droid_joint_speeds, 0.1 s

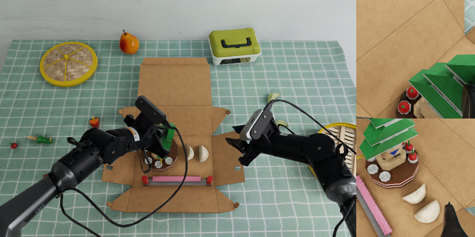R joints 1 73 -48 57 48 -84, 301 -154 196, 46 63 -62, 81 -59 0, 35. L joints -36 83 -62 -13 29 18, 316 38 186, 48 -49 -73, -71 -70 0, 0. Camera 0 -3 851, 47 0 -88, 0 -100 0

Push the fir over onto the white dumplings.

[0.00, 0.00, 0.00, 0.00, 0.00, 0.00, 0.65, -0.12, 0.08, -0.08, 0.16, -0.02, -0.23, 1.00]
